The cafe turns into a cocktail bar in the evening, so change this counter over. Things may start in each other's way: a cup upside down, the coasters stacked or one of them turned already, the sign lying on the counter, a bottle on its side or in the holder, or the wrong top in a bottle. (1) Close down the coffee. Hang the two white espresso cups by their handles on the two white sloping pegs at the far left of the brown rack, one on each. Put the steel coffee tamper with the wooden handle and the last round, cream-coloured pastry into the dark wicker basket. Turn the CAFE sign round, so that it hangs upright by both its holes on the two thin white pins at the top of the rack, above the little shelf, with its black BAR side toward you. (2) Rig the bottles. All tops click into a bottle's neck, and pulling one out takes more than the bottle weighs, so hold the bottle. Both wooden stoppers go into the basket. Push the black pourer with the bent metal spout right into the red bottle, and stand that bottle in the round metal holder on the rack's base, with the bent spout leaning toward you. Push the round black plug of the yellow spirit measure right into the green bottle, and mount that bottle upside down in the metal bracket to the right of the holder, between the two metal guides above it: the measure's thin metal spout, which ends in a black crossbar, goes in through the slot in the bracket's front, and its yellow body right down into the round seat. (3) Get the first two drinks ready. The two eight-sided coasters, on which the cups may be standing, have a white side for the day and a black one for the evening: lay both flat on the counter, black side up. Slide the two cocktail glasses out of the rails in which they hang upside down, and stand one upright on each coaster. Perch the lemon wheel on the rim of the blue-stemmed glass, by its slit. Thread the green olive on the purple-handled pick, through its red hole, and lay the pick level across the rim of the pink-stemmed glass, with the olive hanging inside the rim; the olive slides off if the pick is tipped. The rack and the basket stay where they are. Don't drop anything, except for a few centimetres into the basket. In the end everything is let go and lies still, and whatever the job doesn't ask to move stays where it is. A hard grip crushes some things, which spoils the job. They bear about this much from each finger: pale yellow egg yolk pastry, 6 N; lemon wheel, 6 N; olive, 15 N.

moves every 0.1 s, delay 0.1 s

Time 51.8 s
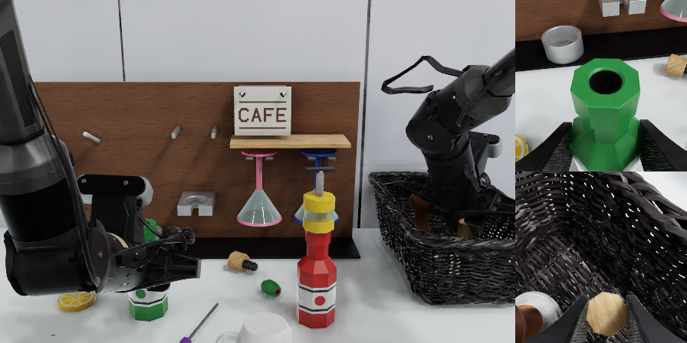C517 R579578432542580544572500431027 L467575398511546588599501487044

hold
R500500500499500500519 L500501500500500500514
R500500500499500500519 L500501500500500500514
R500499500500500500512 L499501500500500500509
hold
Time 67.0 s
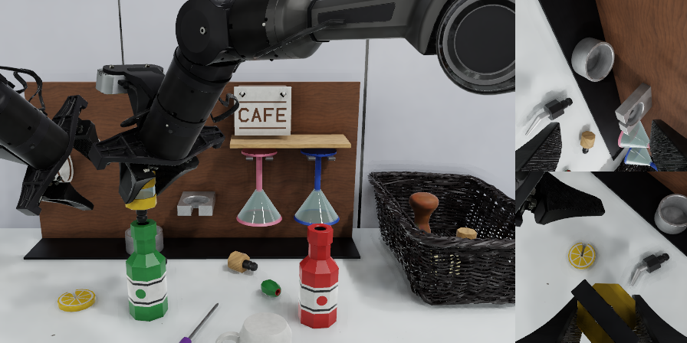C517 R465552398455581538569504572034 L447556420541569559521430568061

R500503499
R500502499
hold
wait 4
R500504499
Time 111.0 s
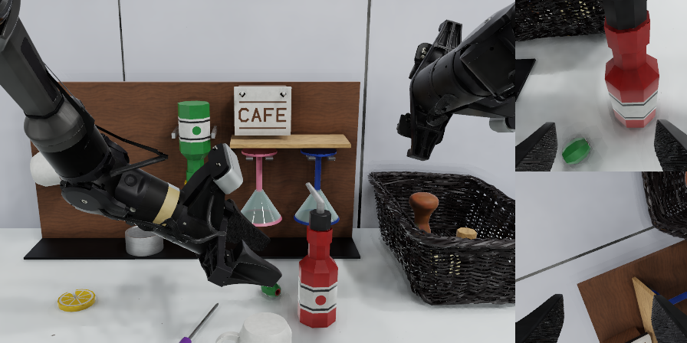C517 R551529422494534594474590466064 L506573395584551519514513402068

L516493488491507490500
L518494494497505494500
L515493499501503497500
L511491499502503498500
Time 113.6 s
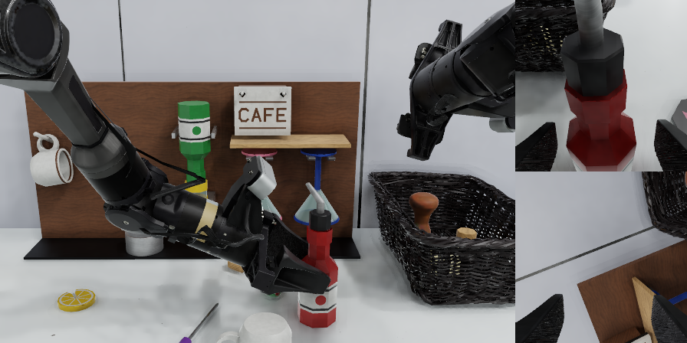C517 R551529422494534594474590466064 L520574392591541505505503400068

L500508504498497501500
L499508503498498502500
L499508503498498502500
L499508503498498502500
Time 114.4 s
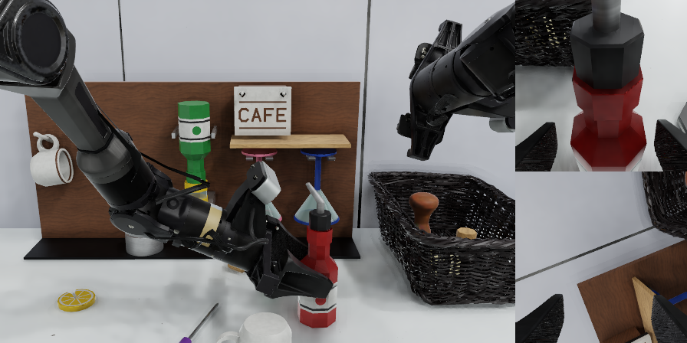C517 R551529422494534594474590466064 L521576393590542506507501400068

hold
hold
hold
L500500500500500500465
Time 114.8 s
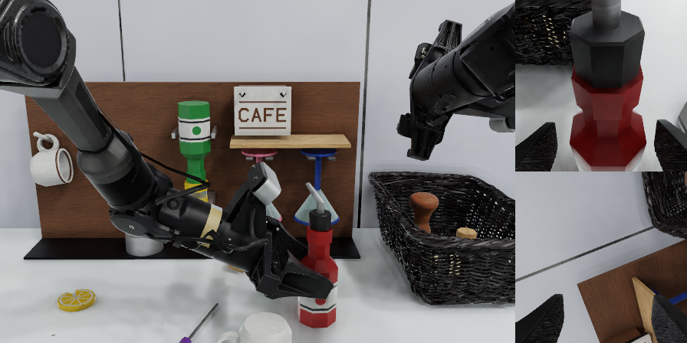C517 R551529422494534594474590466064 L521576393590543506507501400068

L500500500500500500465
L500500500500500500479
L500500500500500500490
L500500500500500500489
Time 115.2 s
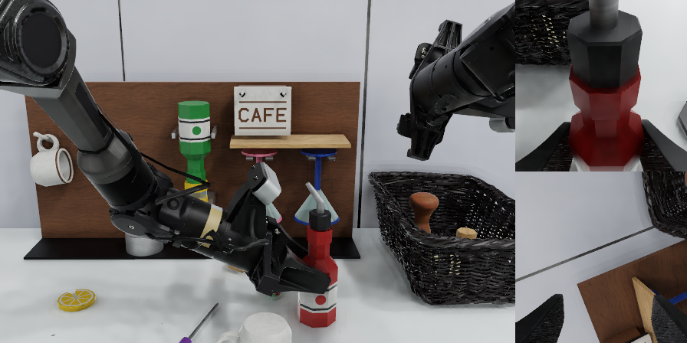C517 R551529422494534594474590466064 L521576393590543506506501400044

L500500500500500500489
L499489500
L499477501
R494504501498496493483 L500464508501495496490
R488508503497491487483 L502452515503490492490
R478517505495483476491 L501446524506483488490
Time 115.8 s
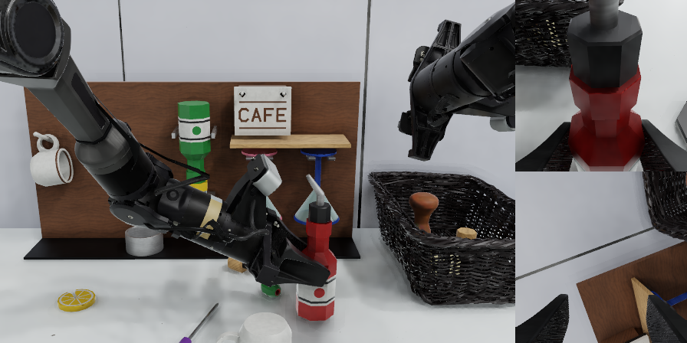C517 R550529422494534594478591465052 L520572394590543508509500400044

R470524507493477468500 L499447530507478487490
R465530507493472462500 L493454533509475489490
R463532506494469461500 L488459534509473491490
R462533504496467462500 L476469534509470496490
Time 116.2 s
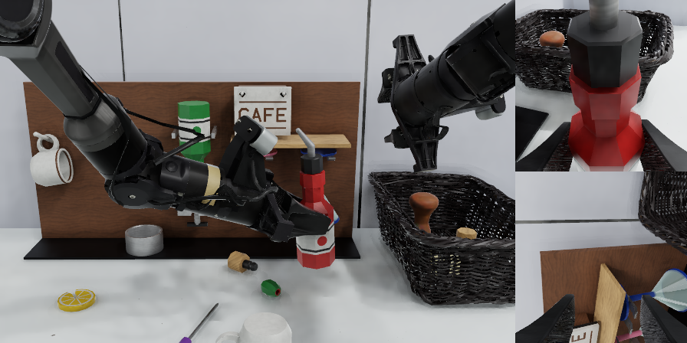C517 R543536424485543589519590460048 L520560403589533532533504406044

R461533503498465463500 L466476534509468500490
R460533501500464465500 L455483530507468505490
R460532500502463466500 L448487527505470507490
R459532498504461468500 L446488522502473507490
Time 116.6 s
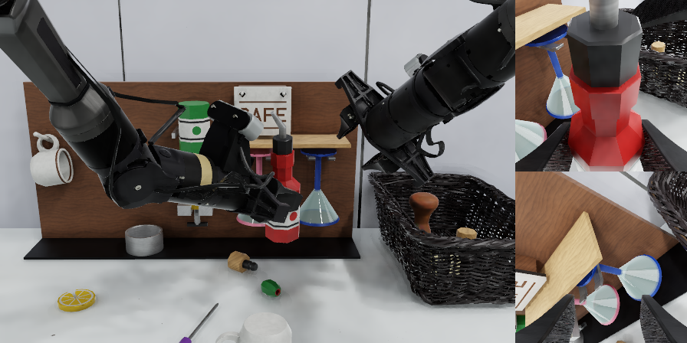C517 R532547425472553580566571475048 L508557413570534562562512423044

R458533497506460469500 L447487518501475506490
R460531495506461472500 L448486516499477504490
R470523495506471481500 L464485511501485501490
R469523495507470483500 L464484510500486500490
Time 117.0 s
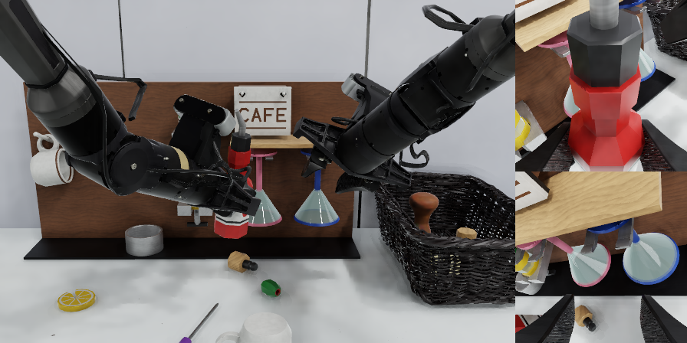C517 R521557424460561568589545512048 L493557417548542577579517441044

R465527494510466483500 L461483511500484498490
R460532492512460480500 L455482513499481498490
R460536489514459482500 L456482515499481496490
R462536488514460484500 L457482517500482495490
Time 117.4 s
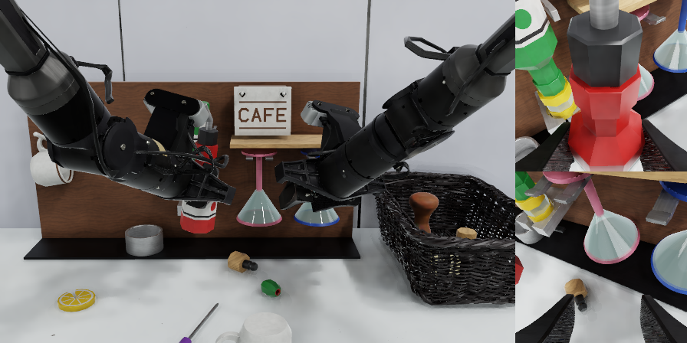C517 R513566423449564558584522549048 L481557420534546582588515455044

R466533489513466488500 L463482518501483494490
R470529492511472491500 L467481520502484493490
R474521497506483496500 L471481524504484493490
R477515502503490499500 L472484526504485493490
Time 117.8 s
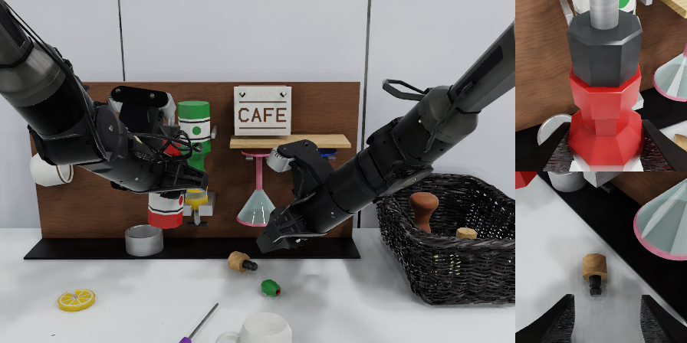C517 R505578420441566547563501578048 L470556425521548585596508472044

R483507502501496502500 L474491529504485494490
R488503500500497502500 L475495531504485495490
R491500498 L477501532505486496490
R492499498 L479503532506487498490
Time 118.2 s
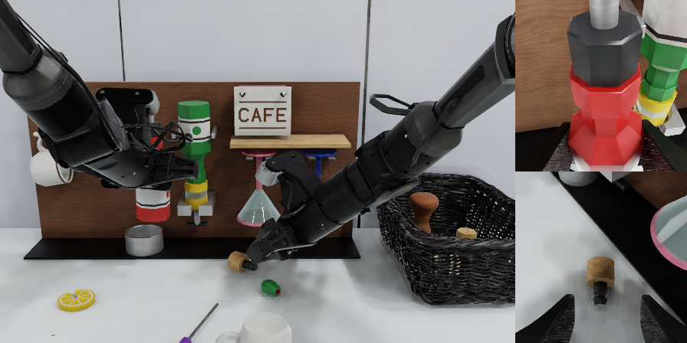C517 R502581421439565545559499580048 L463558432511548587599501487044

R492499497 L481506531506488499490
R492500497 L483508530506488501490
R493500497 L486505523506491501490
R495500498 L488500516506493501490
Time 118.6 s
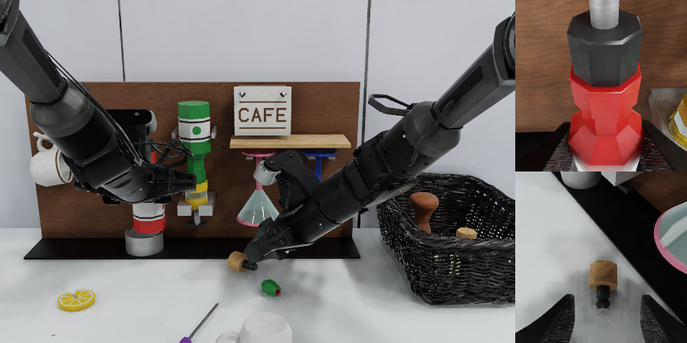C517 R501581421438565545558500581048 L460566440502548588600500498044

R498500499 L490492510506496501490
L492489507505497501490
L493489505505498500490
L494489505504498501490
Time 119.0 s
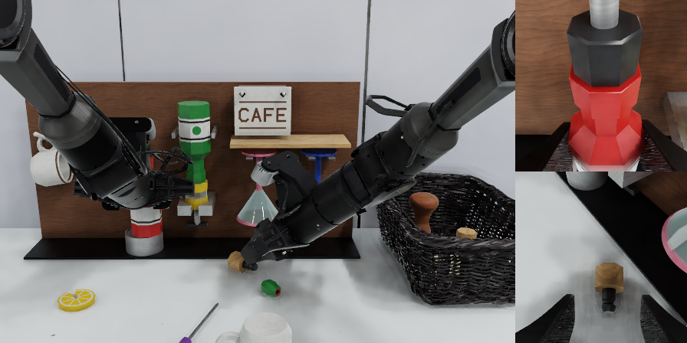C517 R500581420438565544557500582048 L458568442499546589600500501044

L494489505504498501490
L494489505504498501490
L494490504504498501490
L496490504503499501490
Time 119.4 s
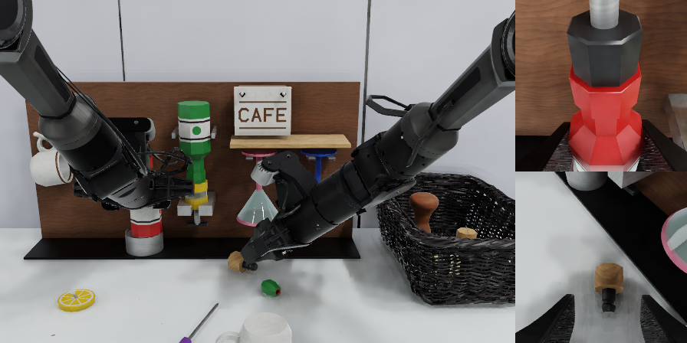C517 R500581420437565544558500582048 L458568443498545589600500502044

L497492503
L499495502
L500496501
L500497500
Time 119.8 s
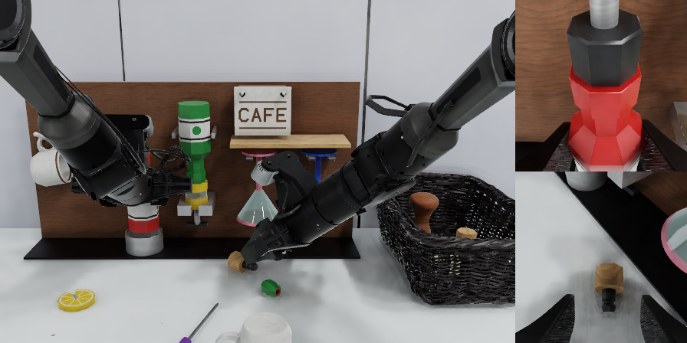C517 R500581420437565544558500582048 L457566443497543590600501503044

L500497500
L500498500
L500498500
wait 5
L500503499
L501506499499500501490
L501506499
L501509499
L500511499498500501490
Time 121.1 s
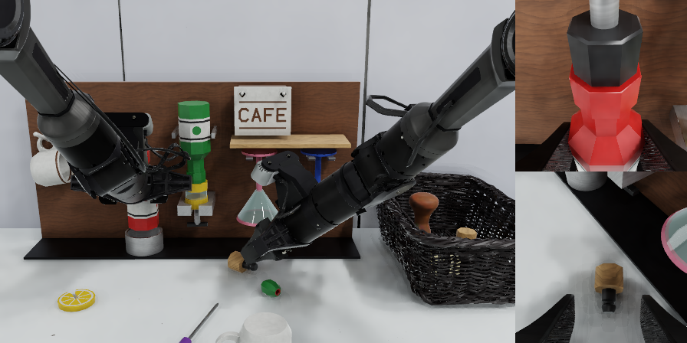C517 R500581420437565544558500582048 L457566444497543590600501503044

L500514499
L500516498497500501490
L500516498
L500516499
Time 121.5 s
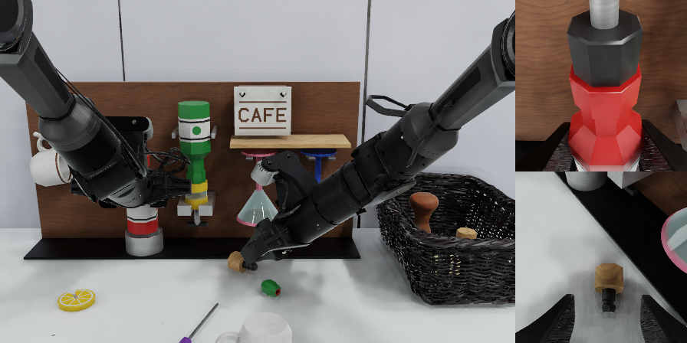C517 R500581420437565544558500582048 L457567443497544590600502503044

L500516499
L500515500
L501516500499500499490
L501516500
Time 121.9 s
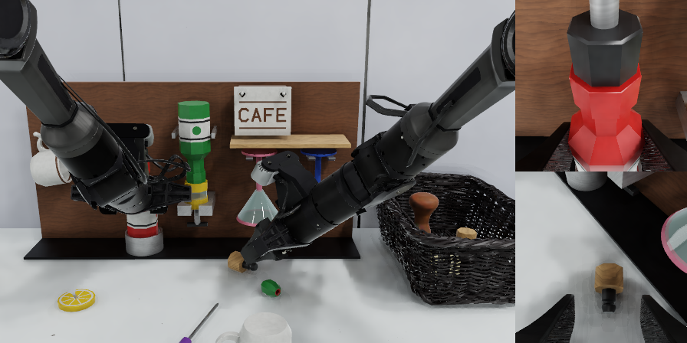C517 R500581420437565544558500582048 L457570443496544590600502503044

L501516500501500499490
L501515500
L501512500
L501510499
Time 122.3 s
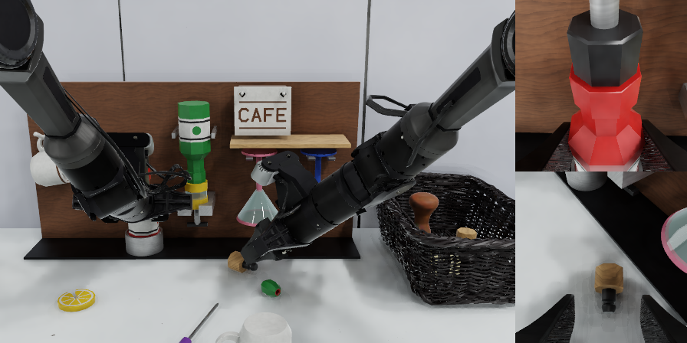C517 R500581420437565544558500582048 L457573444497543590600501503044

L500508499
L500507499
L501507499
L501506499
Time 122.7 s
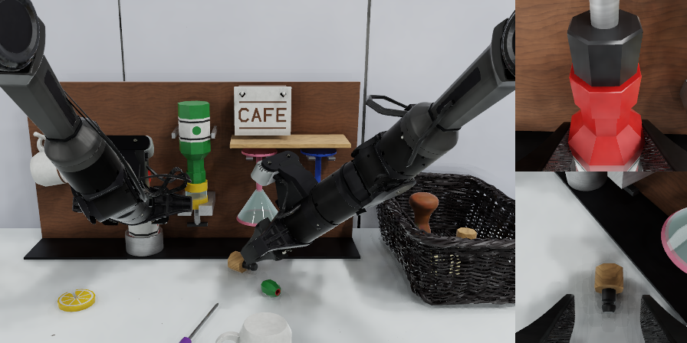C517 R500581420437565544558500582048 L457574444497543590600501503044

L500504499
hold
hold
hold
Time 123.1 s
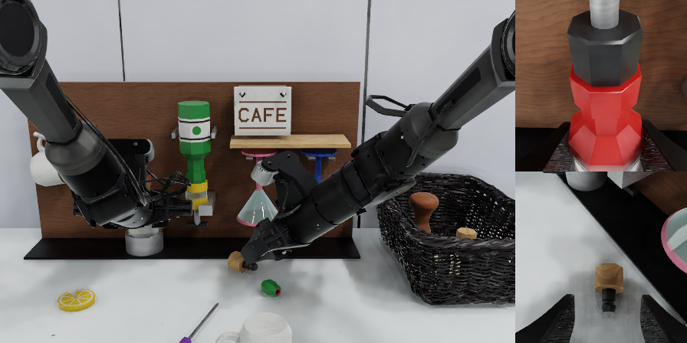C517 R500581420437565544558500582048 L457575444497544590600501503044

L500500500500500500521
L500500500500500500521
R495505504 L500497490499500500514
R490509507 L502496479
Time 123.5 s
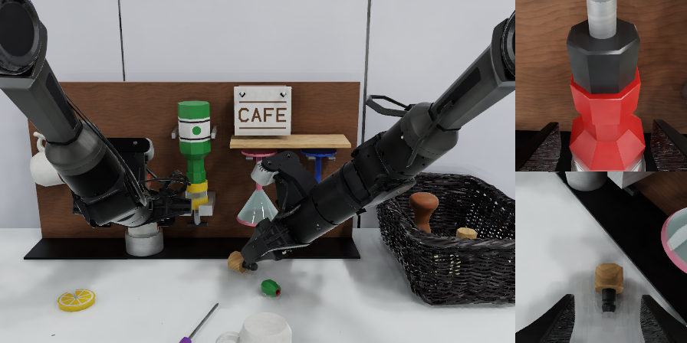C517 R499581421437564544558501582048 L457574444496542591600501504063

R487513510 L502493469
R485514510 L503493464
R487513509 L504494468
R489511509 L504496473
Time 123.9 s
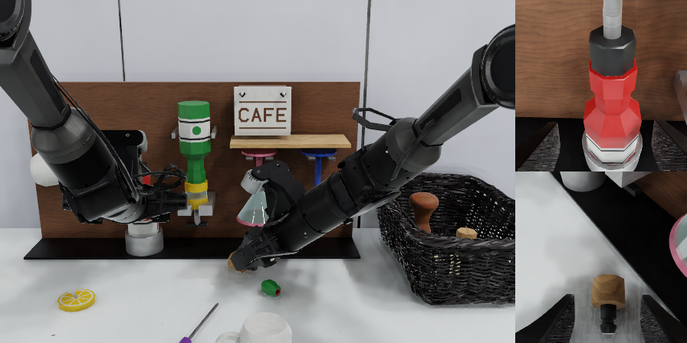C517 R495585423437564543558502581048 L456569436495542591600501504064

R494506506 L503500483
R497502504 L503504489
R499499503 L502507493
R500498503 L502508494
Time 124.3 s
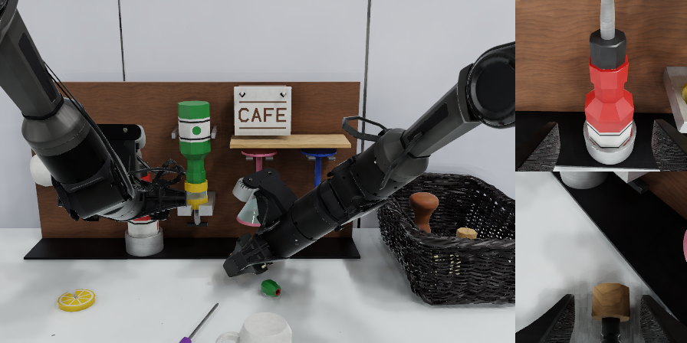C517 R493588425437564543558502582048 L456567432496541591600502504064

R500499502 L502507495
R500499502 L502507495
R500499502 L501507495
L501505497
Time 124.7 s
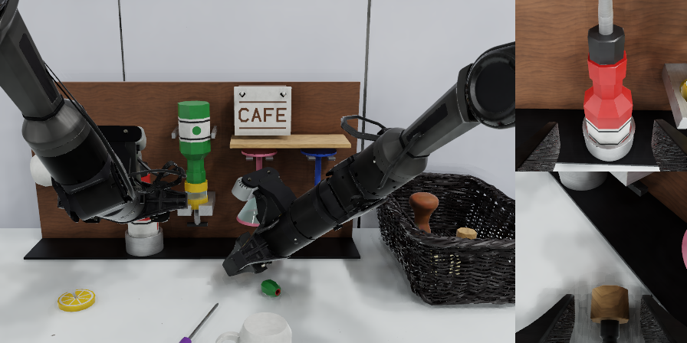C517 R493588425437564543558502582048 L457568431496542591600502504064

L501503498
L501502499
L501502499
hold
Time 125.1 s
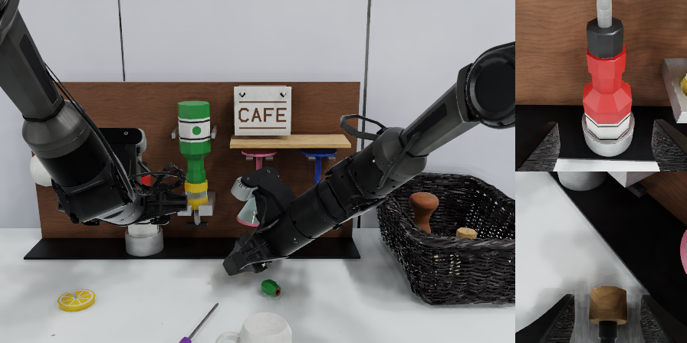C517 R493588425437565544558501582048 L457568430496543590600502504064

hold
hold
hold
hold
R500500500500500500467
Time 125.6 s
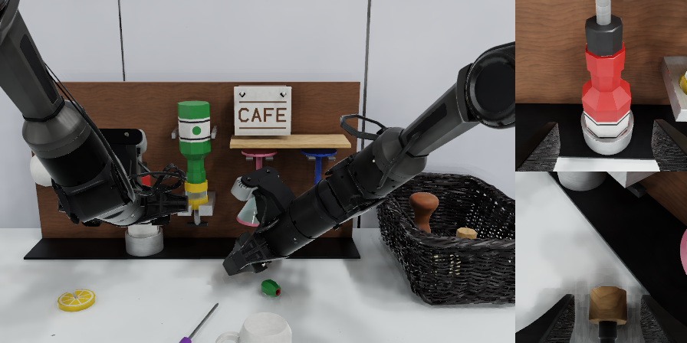C517 R493588425437565544558501582048 L457568430496543590600502503064

R500500500500500500467
R500500500500500500481
R500500500500500500490
R500500500500500500490
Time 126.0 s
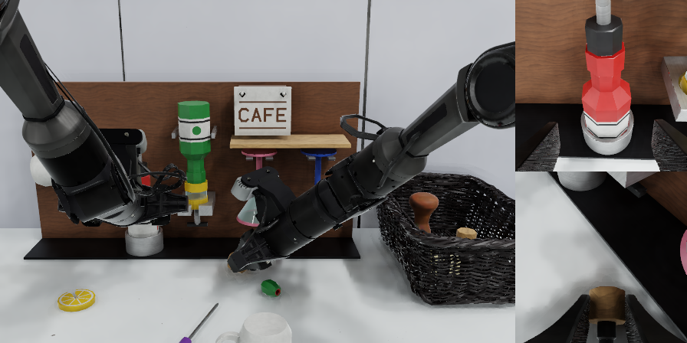C517 R493588425437565544558501582026 L457568430496543590600502503064

R500500500500500500490
R500492493 L501496500499505503536
R500484486 L503492500497511506536
R506475482497500501490 L506489498496516509521
R512467481494501502490 L507487496496518511500
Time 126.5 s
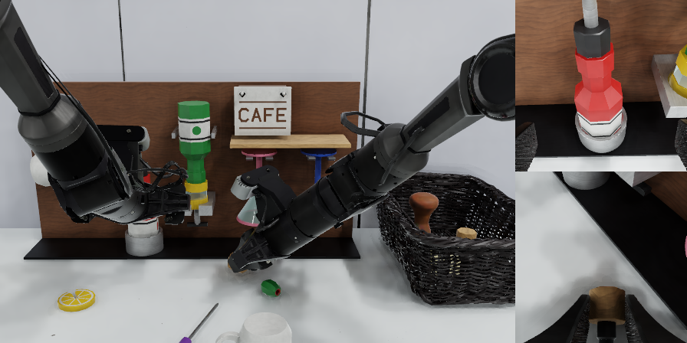C517 R493586423438565543558501582026 L459567430501545589600503497098

R521469485490503503490 L510488492495519513500
R527474487487503502490 L512489490495520514500
R539476490484506501490 L514490487495520515500
R547475491482509500490 L515490485495520515500
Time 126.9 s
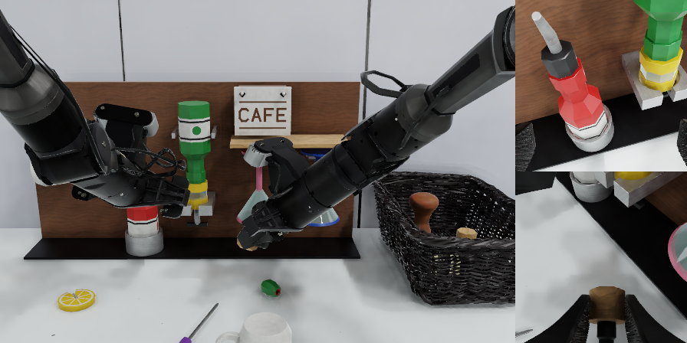C517 R498575419438567540560509579026 L463563427514551585596514475099

R552470492482513498490 L516490482496520516500
R554467492482515497490 L517490480496520517500
R557465491483519495490 L518491478496519518500
R560464491484521493490 L520492475496519518500
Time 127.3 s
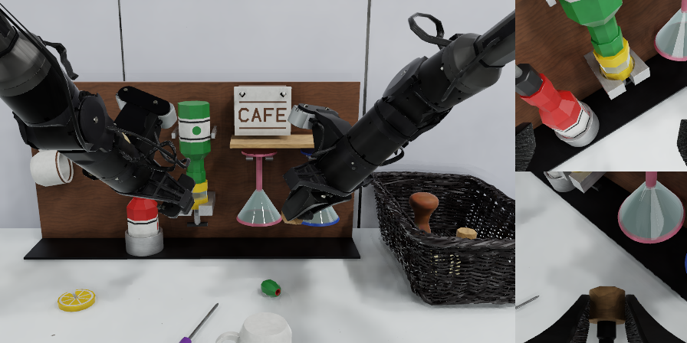C517 R515565418445576535571521567026 L468559421523559577584528454099

R558468492487522492490 L522491473497520519500
R554472493489521491490 L523491472498520519500
R551481492491520490490 L522493471499520521500
R549487491492520490490 L522494470499520521500
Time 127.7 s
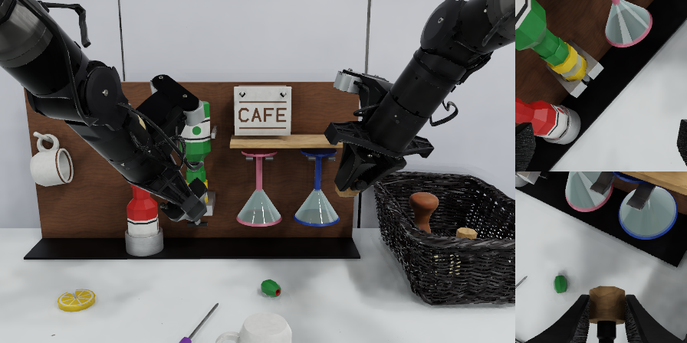C517 R532555416461585534587522545026 L475556412527567569565540435099

R548492491493519490490 L519496470500518521500
R547496491493518490490 L518498470500517520500
R546502490493517490490 L516500470500517521500
R545505490493517490490 L516502468501518522500
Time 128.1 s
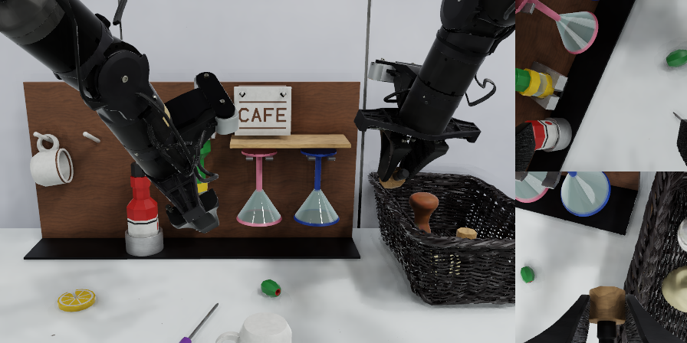C517 R546552415478591535596514525026 L483554402526573563538552423099

R545509488493517490490 L514503469502518523500
R545512487493517490490 L512504470503517524500
R545518486492516489490 L510506472503517524500
R545522485492515489490 L509508472504517525500
